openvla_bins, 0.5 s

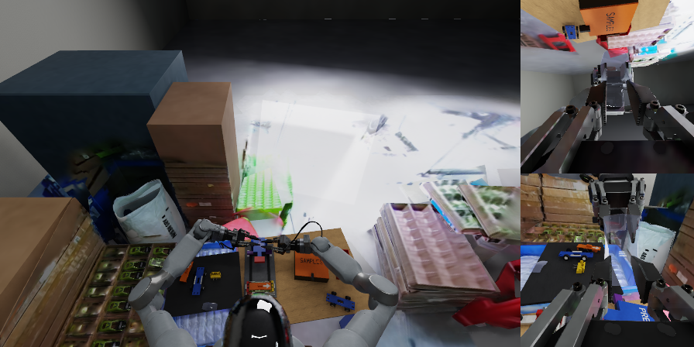R 13 369 1215, -99 1 16, 10 -76 64, 24. L -9 353 1198, 93 28 23, 8 -78 62, 25. Camera 1436, 0 -71 -71

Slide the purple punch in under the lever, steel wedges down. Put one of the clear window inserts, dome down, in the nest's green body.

128 127 127 128 128 128 36 128 128 128 128 129 128 98
